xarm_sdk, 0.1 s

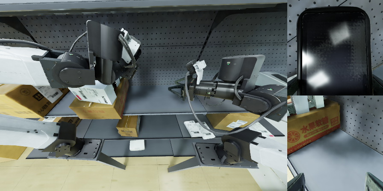R 221 -122 189, 57 76 -32, 80 -60 -3, 65. L 284 96 274, 97 -8 -21, -18 -85 -50, 71. Camera -79 3 417, 71 4 -70, 4 -100 -2
right.set_servo_cartesian([221.1, -122.0, 188.8, -175.2, -71.2, 48.3])
right.set_gripper_position(565)
left.set_servo_cartesian([284.1, 95.9, 274.4, -113.0, -57.4, -75.0])
left.set_gripper_position(614)

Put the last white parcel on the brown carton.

right.set_servo_cartesian([220.2, -147.5, 179.7, -176.5, -69.6, 48.0])
right.set_gripper_position(568)
left.set_servo_cartesian([279.4, 83.5, 261.7, -125.8, -62.3, -58.7])
left.set_gripper_position(429)
